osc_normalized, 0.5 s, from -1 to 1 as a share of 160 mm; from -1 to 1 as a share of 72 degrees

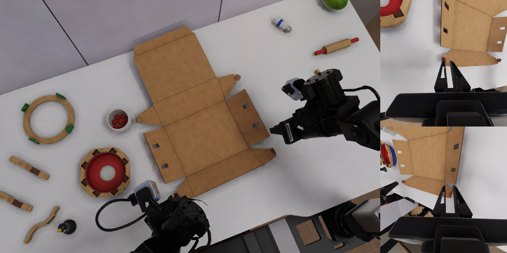R 275 -209 96, 29 43 -86, 10 -90 -42, 17. L 213 75 73, 49 -25 -83, 11 -94 34, 11. Camera 171 51 843, 24 -9 -97, -36 -93 0

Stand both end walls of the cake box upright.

[0.274, -0.071, -0.215, 0.351, -0.011, -0.036, 0.62, 0.163, 0.087, -0.127, -0.361, -0.043, -0.026, 0.63]
